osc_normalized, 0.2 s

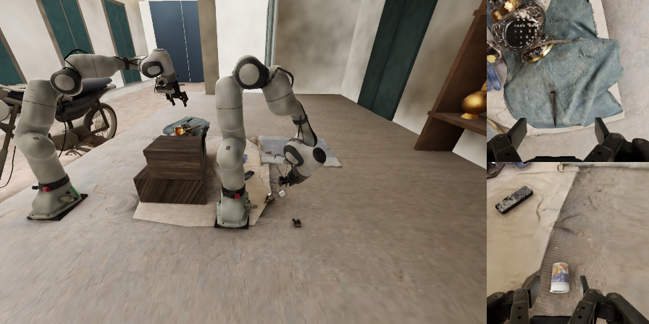R 122 -757 82, 53 24 -82, 26 -96 -11, 56. L 537 -60 415, 29 -8 -95, 26 97 0, 88. Camera -814 -565 745, 87 5 -49, 5 -100 0

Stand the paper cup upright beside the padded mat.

[-0.035, 0.003, -0.004, 0.003, -0.023, 0.000, -0.26, 0.000, 0.000, 0.000, 0.000, 0.000, 0.000, -1.00]
